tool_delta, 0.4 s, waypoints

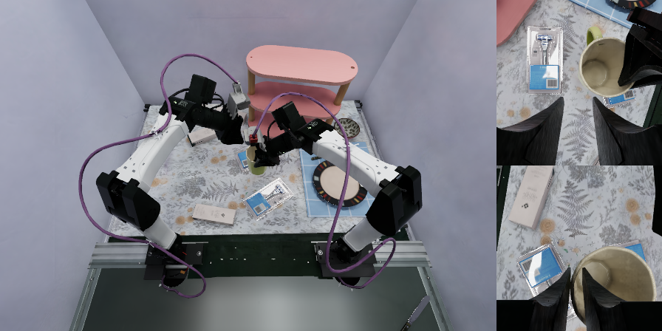R 14 638 388, -80 60 -6, -12 -6 99, 12. L -38 581 456, 77 61 21, 36 -14 -92, 30. Camera 852, -2 86 51, 100 2 0

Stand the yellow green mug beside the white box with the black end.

R500500500500500500488 L499507558503499503499
